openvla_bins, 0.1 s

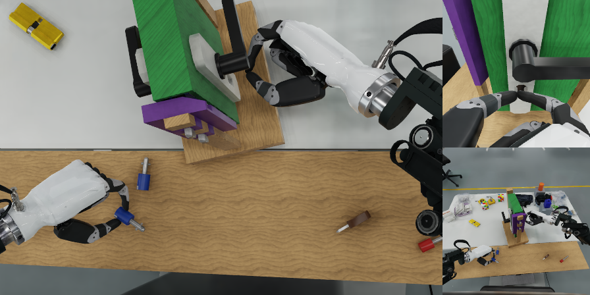R 29 -91 692, -84 24 49, -20 -97 12, 0, tips -4 126 200, -4 148 204, -13 120 143, -34 125 144, -52 130 146. L -153 105 858, 65 37 67, 52 -86 -3, 17, tips 11 116 205, 12 155 209, 20 119 144, 41 125 145, 59 131 146. Camera 859, -21 -8 -97

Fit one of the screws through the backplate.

136 137 127 135 129 126 0 128 128 128 128 128 128 128 128 128 128 128 128 128 128 128 132 128 116 117 133 128 0 128 128 128 128 128 128 128 128 128 128 128 128 128 128 128
